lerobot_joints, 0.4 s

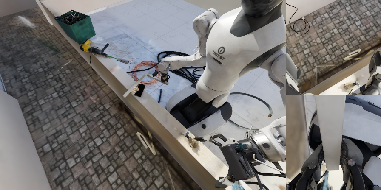R joints -97 -101 128 -93 -81 27 80, 137 -337 46, -8 14 -99, -92 -40 1, 26. L joints 33 -33 -73 -101 21 6 -74, 556 335 645, 77 -24 -59, -29 -96 1, 120. Camera 742 273 1092, -26 -47 -84, -87 49 0
{"right_j1.pos": -97.3, "right_j2.pos": -101.1, "right_j3.pos": 128.1, "right_j4.pos": -92.7, "right_j5.pos": -81.0, "right_j6.pos": 26.8, "right_j7.pos": 80.1, "right_grip.pos": 22, "left_j1.pos": 33.4, "left_j2.pos": -33.1, "left_j3.pos": -73.4, "left_j4.pos": -101.2, "left_j5.pos": 20.5, "left_j6.pos": 5.6, "left_j7.pos": -73.8, "left_grip.pos": 100}

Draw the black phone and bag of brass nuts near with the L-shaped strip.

{"right_j1.pos": -98.1, "right_j2.pos": -92.9, "right_j3.pos": 122.9, "right_j4.pos": -94.8, "right_j5.pos": -78.5, "right_j6.pos": 25.3, "right_j7.pos": 81.7, "right_grip.pos": 0, "left_j1.pos": 33.4, "left_j2.pos": -33.1, "left_j3.pos": -73.4, "left_j4.pos": -101.2, "left_j5.pos": 20.5, "left_j6.pos": 5.6, "left_j7.pos": -73.8, "left_grip.pos": 100}
